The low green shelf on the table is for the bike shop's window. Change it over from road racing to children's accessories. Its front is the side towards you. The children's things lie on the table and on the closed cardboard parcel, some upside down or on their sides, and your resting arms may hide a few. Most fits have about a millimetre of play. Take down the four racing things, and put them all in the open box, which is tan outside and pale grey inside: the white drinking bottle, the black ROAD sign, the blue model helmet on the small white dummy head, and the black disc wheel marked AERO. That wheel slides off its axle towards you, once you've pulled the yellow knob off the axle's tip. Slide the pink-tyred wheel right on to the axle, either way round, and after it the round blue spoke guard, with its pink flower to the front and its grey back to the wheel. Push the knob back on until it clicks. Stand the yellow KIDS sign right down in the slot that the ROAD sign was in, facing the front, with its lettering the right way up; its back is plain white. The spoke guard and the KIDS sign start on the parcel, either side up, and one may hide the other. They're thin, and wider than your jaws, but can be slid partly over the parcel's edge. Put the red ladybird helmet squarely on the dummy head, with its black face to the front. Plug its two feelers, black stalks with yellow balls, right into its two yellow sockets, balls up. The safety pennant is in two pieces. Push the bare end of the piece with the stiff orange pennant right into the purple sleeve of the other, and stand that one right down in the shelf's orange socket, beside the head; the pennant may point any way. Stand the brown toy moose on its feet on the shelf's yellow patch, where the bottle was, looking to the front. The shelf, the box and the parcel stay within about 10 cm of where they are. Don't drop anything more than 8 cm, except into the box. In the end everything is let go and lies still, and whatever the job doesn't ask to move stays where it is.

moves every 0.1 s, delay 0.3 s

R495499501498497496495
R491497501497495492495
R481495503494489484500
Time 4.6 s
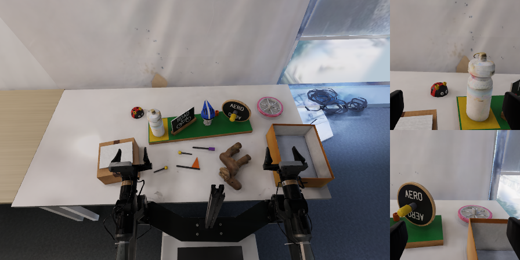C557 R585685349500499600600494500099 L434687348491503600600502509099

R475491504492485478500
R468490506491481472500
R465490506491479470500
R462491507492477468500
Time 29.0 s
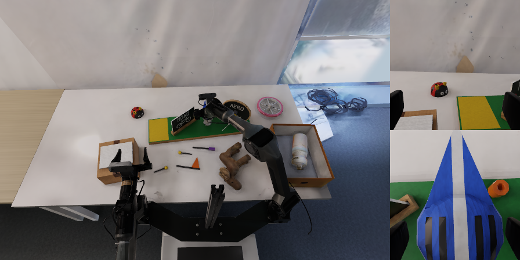C557 R514720419494587550599499513097 L433687348491503600600502509099

R500498500
hold
hold
R500499500500500500460
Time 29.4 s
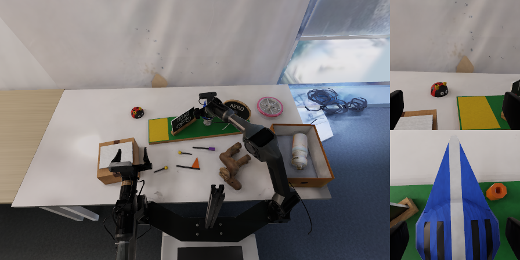C557 R514719419494586550599499513097 L433687348491503600600502509099

R500499500500500500460
R500499500500500500460
R500499500500500500460
R500499500500500500460
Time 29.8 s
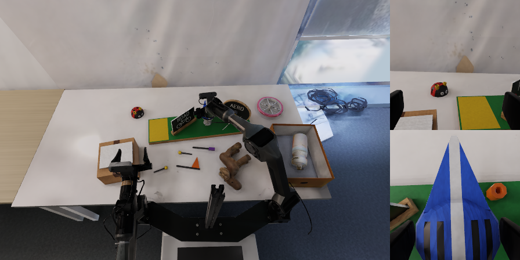C557 R514719419494586550599499513075 L433687348491503600600502509099

R500499500500500500460
R501487499
R501475499
R505463498
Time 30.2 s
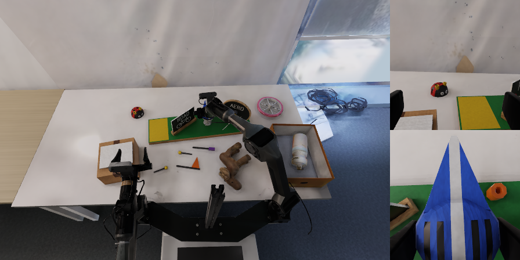C557 R514719419494586550599499513075 L433687348491503600600502509099

R508455496499499500490
R528452490496498499490
R545452484493498498490
R562457479493496498490
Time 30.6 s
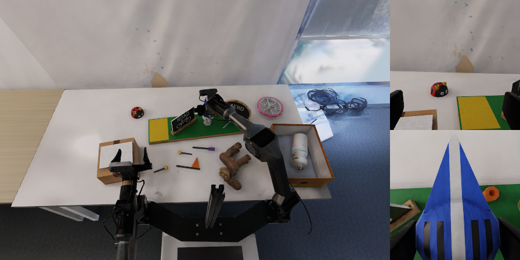C557 R516708419495587550599498513075 L433687348491503600600502509099

R570462476493495499490
R573472473496493501490
R574479471498492502490
R573492468500490503490
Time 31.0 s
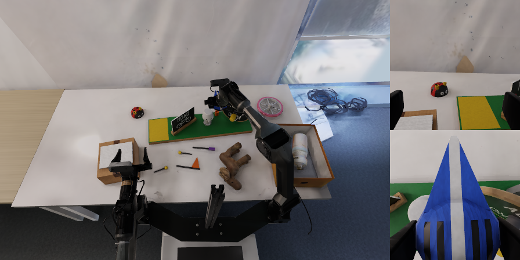C557 R533693415495589545599498515075 L433687348491503600600502509099

R571500468502489504490
R568512465502488503490
R566520463502487502490
R563526461502487501490
